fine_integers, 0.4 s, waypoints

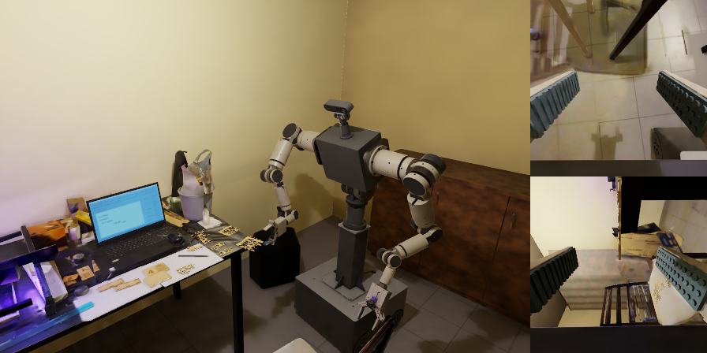R 594 -109 6, 95 32 0, 0 0 -100, 76. L 438 434 -238, 52 1 -85, -1 -100 -2, 75. Base. Camera 1526 1153 911, -56 -75 -34, -80 60 0
59420,-10854,568,-13443,9641,-9610,7560,43777,43450,-23812,-30113,216,-8485,7519,0,0,0

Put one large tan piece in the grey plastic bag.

63065,-9445,335,-13463,9641,-9602,3070,43783,43440,-23825,-30115,214,-8472,7519,-11,-8,-2
